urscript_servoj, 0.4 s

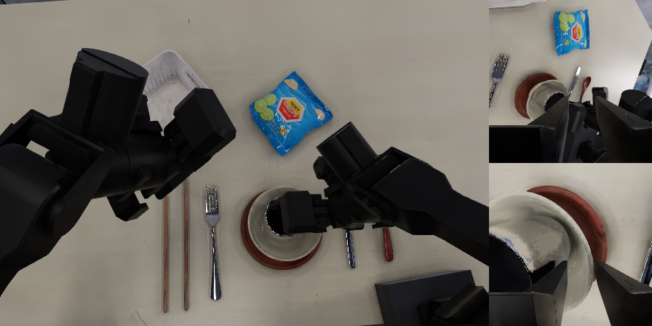R joints 28 85 37 -33 -16 33, 193 -142 69, 1 32 -95, -7 -95 -32, 24. L joints -37 89 87 -55 19 -62, 274 21 272, 21 -58 -79, 26 -74 62, 23. Camera 122 -5 769, 26 -4 -96, -17 -99 0
servoj([0.4809, 1.4849, 0.6508, -0.5732, -0.2847, 0.5755]) # right
rq_move(184) # right
servoj([-0.6481, 1.5457, 1.5240, -0.9642, 0.3394, -1.0839]) # left
rq_move(186) # left

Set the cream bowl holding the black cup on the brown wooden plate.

servoj([0.3894, 1.3135, 0.8398, -0.9362, -0.2965, 0.5171]) # right
rq_move(183) # right
